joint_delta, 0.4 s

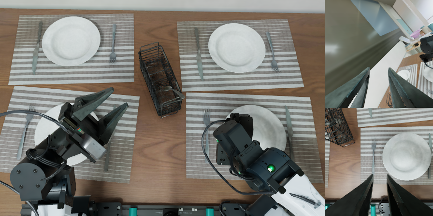R joints 40 56 48 -61 16 39, 191 -154 156, 44 -1 -90, -5 -100 -1, 27. L joints 3 37 30 40 53 15, 214 130 418, 55 -77 33, -47 -61 -64, 39. Camera 28 50 907, 34 -2 -94, 1 -100 2

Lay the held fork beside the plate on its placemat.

R508497510502514509501 L500500500500500500501
